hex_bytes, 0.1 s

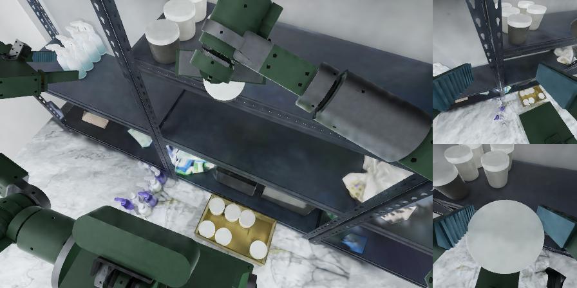R 21 405 422, 9 69 72, 99 1 -13, 85. L -364 424 445, 53 56 64, 77 0 -64, 86. Camera 1578, 0 87 49, 100 0 0

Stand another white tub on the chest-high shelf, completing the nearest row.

8657A787F7DE80182A7C7800800800800800800000
